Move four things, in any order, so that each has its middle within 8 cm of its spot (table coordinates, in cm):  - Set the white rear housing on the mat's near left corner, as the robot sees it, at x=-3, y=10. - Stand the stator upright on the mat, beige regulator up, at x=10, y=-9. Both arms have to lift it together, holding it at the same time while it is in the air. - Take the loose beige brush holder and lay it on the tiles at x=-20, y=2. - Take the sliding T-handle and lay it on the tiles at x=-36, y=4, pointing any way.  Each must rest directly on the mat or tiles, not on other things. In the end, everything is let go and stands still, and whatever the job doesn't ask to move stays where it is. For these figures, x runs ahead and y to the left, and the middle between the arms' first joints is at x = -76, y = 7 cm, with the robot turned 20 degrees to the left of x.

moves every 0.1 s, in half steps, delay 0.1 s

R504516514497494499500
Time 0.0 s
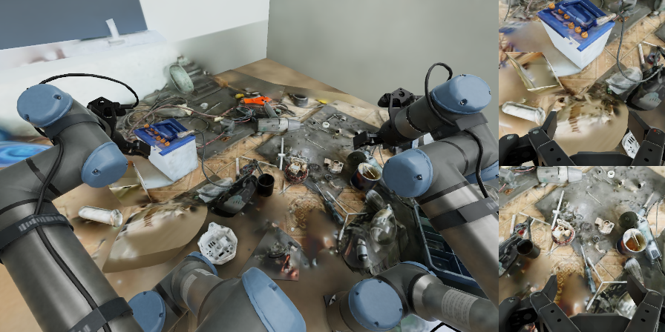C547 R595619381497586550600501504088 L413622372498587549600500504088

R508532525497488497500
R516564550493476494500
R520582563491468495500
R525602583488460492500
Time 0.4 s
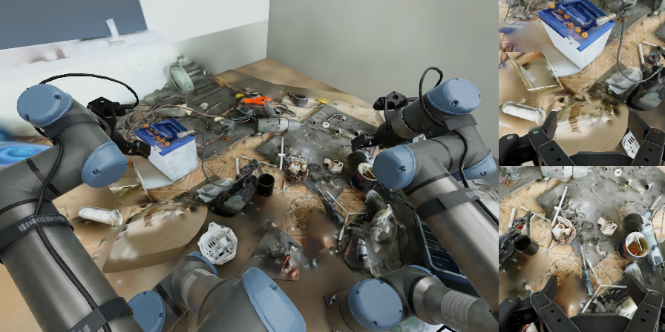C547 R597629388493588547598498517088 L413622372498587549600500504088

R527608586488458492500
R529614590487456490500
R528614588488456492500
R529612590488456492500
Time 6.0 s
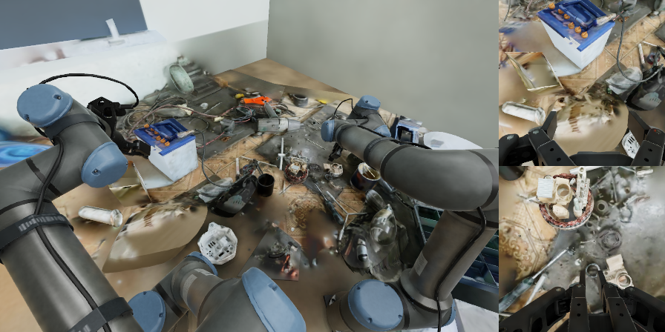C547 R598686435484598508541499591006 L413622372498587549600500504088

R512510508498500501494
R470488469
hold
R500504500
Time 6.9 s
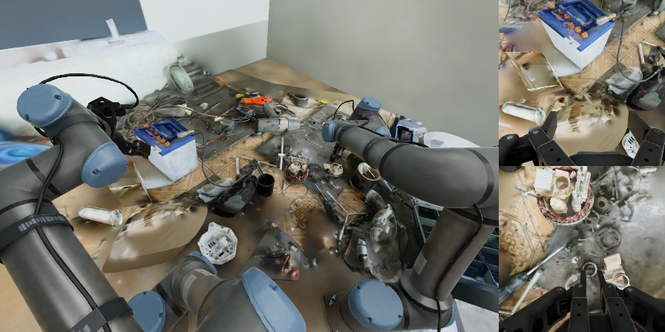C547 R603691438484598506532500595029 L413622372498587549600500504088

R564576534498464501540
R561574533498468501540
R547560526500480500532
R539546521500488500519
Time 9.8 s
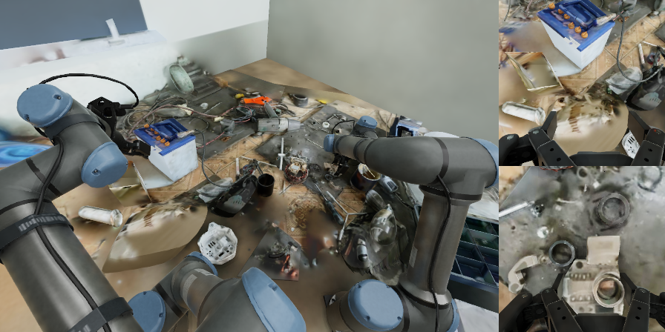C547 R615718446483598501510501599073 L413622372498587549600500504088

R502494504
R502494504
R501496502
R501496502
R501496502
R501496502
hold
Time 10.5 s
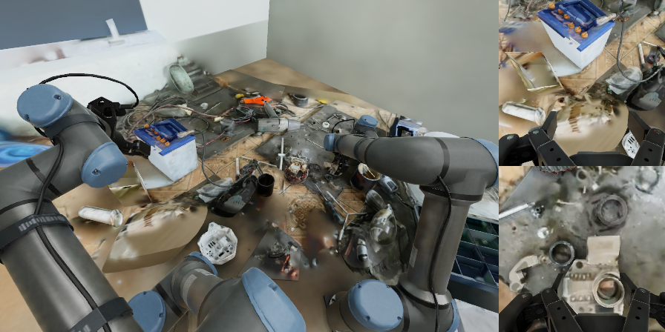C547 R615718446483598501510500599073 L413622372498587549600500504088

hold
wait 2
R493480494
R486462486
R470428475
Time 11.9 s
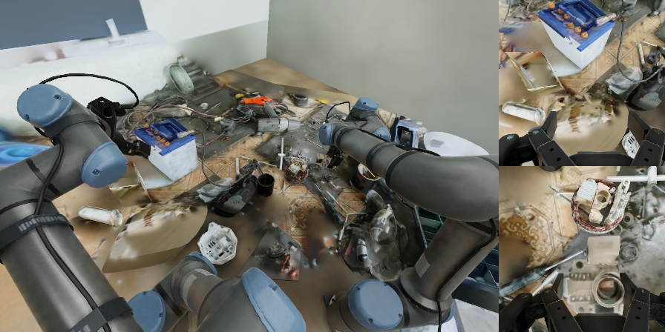C547 R588685423483598504520499598073 L413622372498587549600500504088

R392508406498522501490
R403542417498520501490
R416574427500518500490
R449614454500510500490
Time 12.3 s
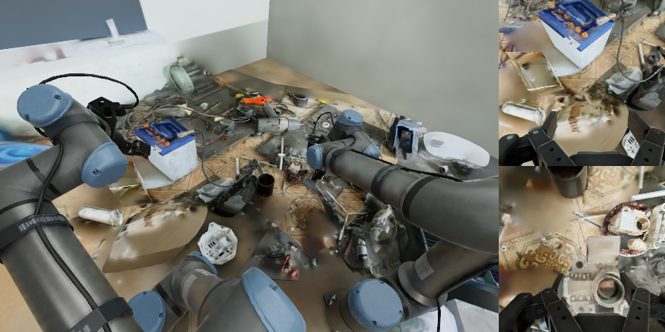C547 R570691408483598506533500594073 L413622372498587549600500504088

R475630476
R498624494
R498606496
R501572497
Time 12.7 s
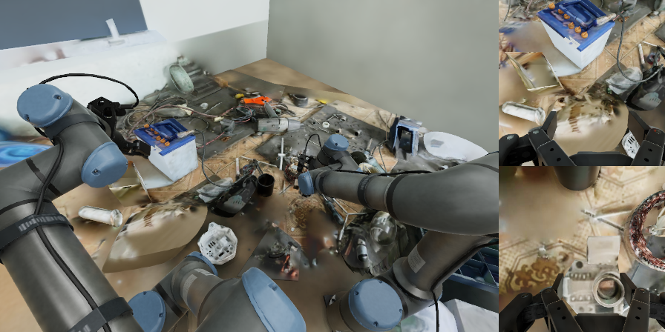C547 R567712405483598507535499594073 L413622372498587549600500504088

R500554496
R500534496
R500530496
R499518498499502498515
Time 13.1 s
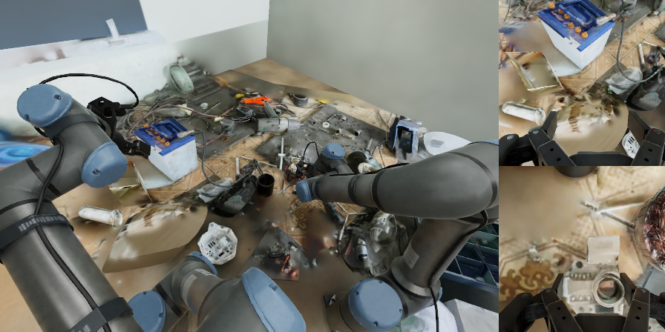C547 R567720405483598507535500594073 L413622372498587549600500504088

R501512497499502498515
R501506497499500498515
R500506496498500501510
R500506496
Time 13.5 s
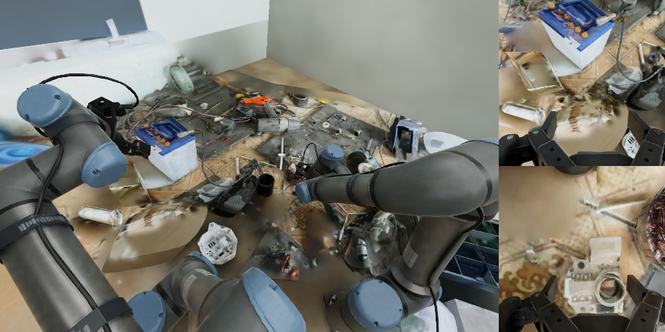C547 R567721405483598507535499594087 L413622372498587549600500504088

R500506496
hold
hold
hold
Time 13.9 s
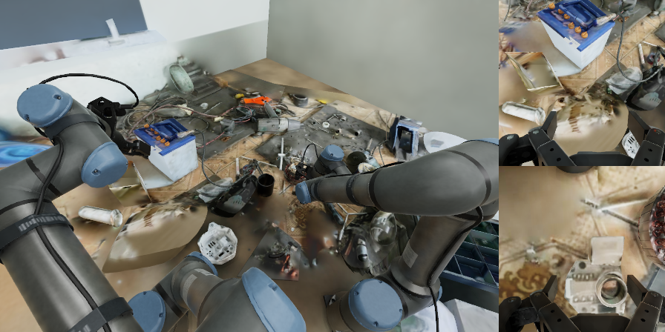C547 R567721405483598507536500593087 L413622372498587549600500504088

hold
R500498500500500500460
R500498500500500500460
R500498500500500500460
R500498500500500500460
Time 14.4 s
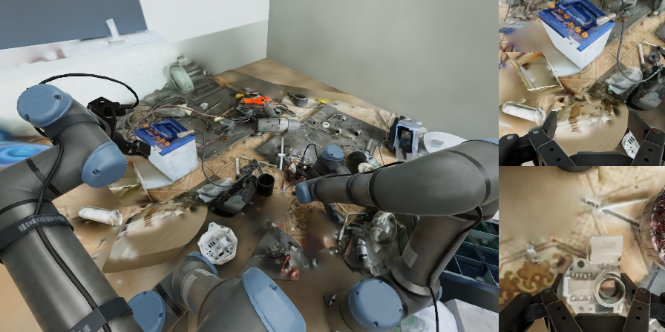C547 R567721405483598506536500593073 L413622372498587549600500504088

R498490501500500500460
R498482501500500500460
R499476503
R499478503
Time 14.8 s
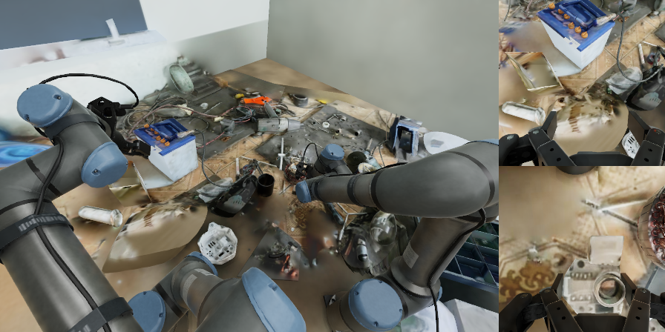C547 R567719405483598506536500593073 L413622372498587549600500504088

R499486503
R501494502
hold
hold
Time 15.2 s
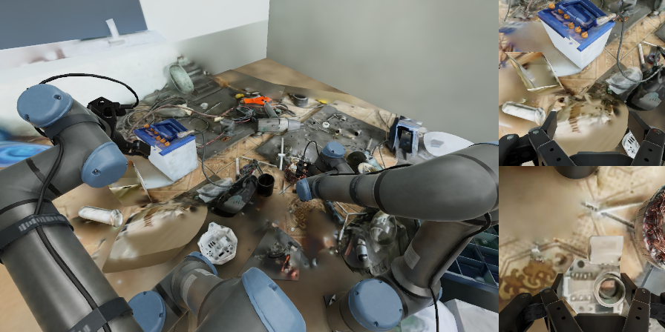C547 R567717405483598506536500593073 L413622372498587549600500504088

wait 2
R484486502
R467472503
R436472507506498500490
R420484509509500501490
R425514507509500501490
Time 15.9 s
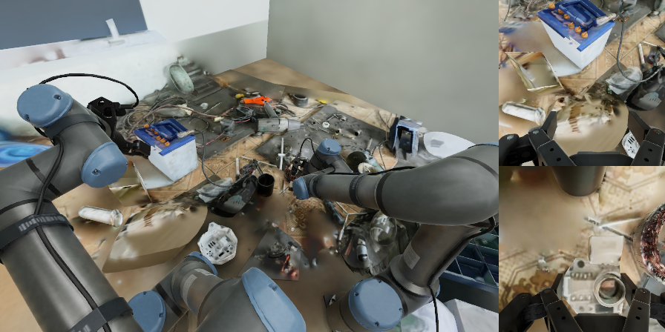C547 R557713406483598509535497594073 L413622372498587549600500504088

R448534504
R476542499
R489534500
R499526498
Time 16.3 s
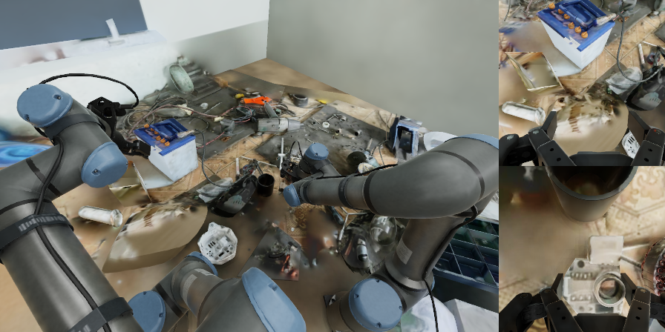C547 R551719407482598511536496593073 L413622372498587549600500504088

R499524498
R501516497500500500515
R501510497500500500515
R501504497500500500515
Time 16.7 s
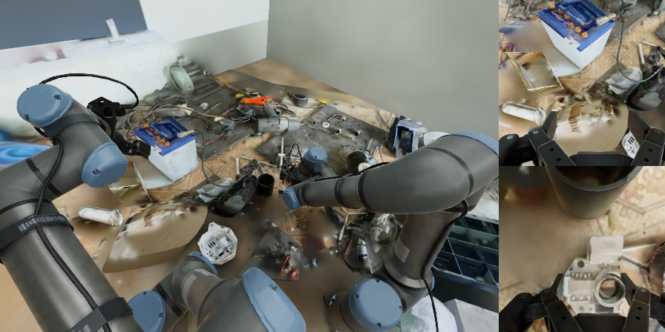C547 R551721407482598511536496593079 L413622372498587549600500504088

R501504497500500500509
hold
hold
hold
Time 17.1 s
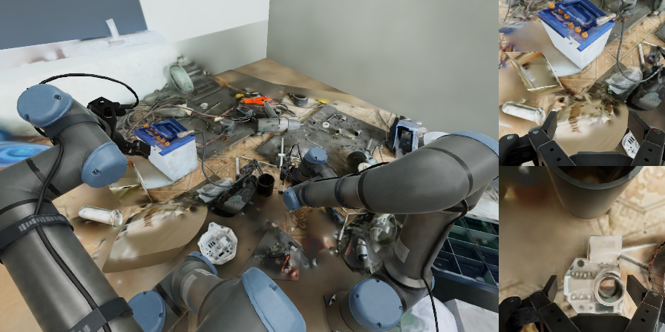C547 R551722407482598511536496593088 L413622372498587549600500504088

hold
R500482500 L518508506502502499500
R500462500 L533516512504504498500
R502424510 L568534524506508500500
R506402519 L587544533508510499500
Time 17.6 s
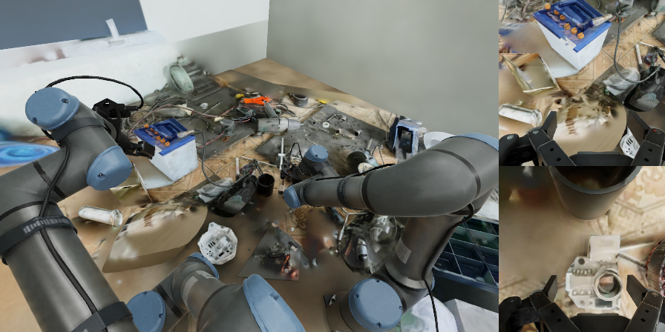C547 R551716406483598511536496593088 L418624374500586551600499502088

R511380537500492500500 L612554540510512498500
R517372547498486501500 L618558544512512497500
R526394567497456503500 L624562544512512497500
R532420578496434506500 L622564545510514498500
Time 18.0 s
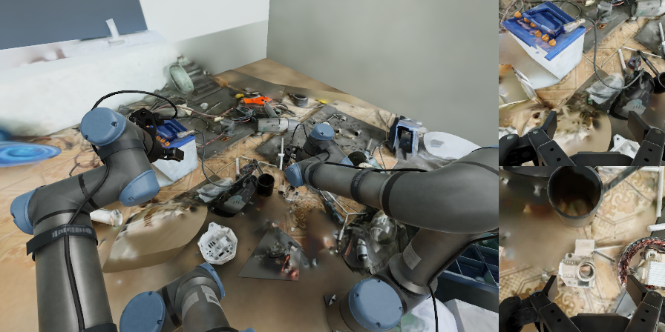C547 R554694415481598508526497597088 L440635382505582557600498494088

R533458584496414506500 L624562544509514496500
R532474578496416506500 L625564546509514496500
R531492574496414506500 L624562544512512497500
R531496574494414507500 L622564545512512497500
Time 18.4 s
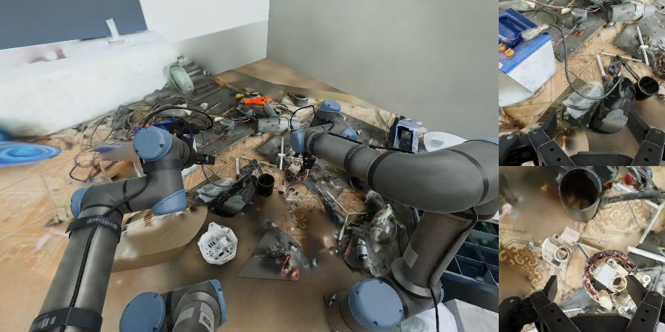C547 R560688429477597493471500596088 L463646391512578561599497485088

R531504576494414507500 L624562544512514497500
R534508577496416506500 L624564544510514498500
R536518582496420506500 L624564544510514498500
R538524586495424504500 L624564544510512498500
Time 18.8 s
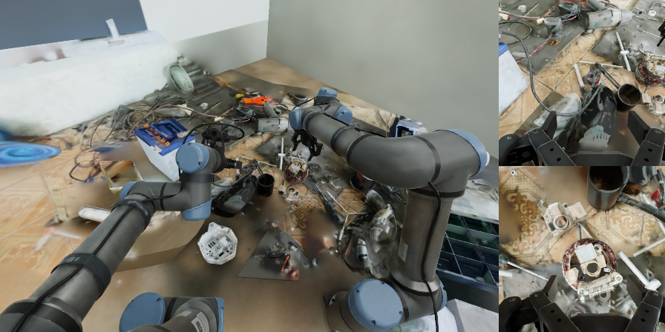C547 R566690443481596478426501567088 L485657399518573566597497476088

R531532574497448503500 L624564544512514497500
R524534557499470503500 L625562546512514497500
R514524529500490500500 L623562546512514497500
R507510512 L625560546512512497500
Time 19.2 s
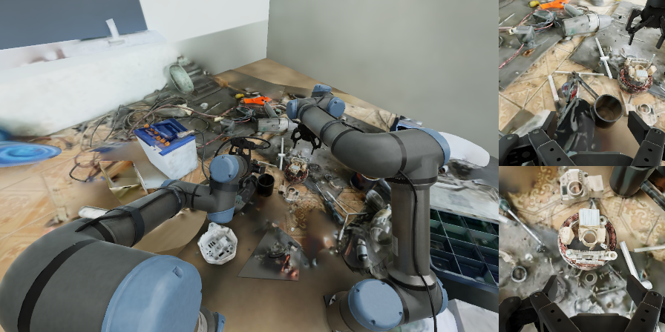C547 R570695455486595472411500546088 L508669408525568569595498468088

L624562544512512497500
L624564544510512498500
L622566545510514498500
L622566545510512498500
